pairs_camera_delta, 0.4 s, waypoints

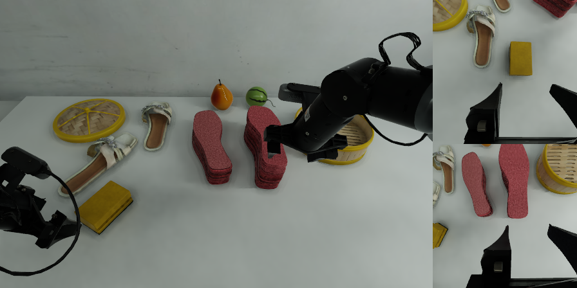R 150 19 518, -10 42 90, 99 11 6, 76. L -296 132 471, 24 36 90, 87 33 -36, 95. Camera 512, 1 -74 -67

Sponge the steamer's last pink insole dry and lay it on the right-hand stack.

R: position x=+0 y=+1 z=-2 rotation rx=-0.2 ry=+0.0 rz=-0.1 grip=+1 | L: position x=+1 y=+1 z=-1 rotation rx=-0.4 ry=+0.4 rz=+0.4 grip=+1
